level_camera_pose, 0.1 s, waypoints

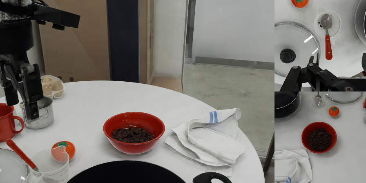R -203 262 480, 1 100 0, 68 -1 -73, 75. Camera 485, 0 42 91, 100 0 0
R449565370501600500568499427075

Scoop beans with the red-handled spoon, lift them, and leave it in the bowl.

R444577369500600499567499426062
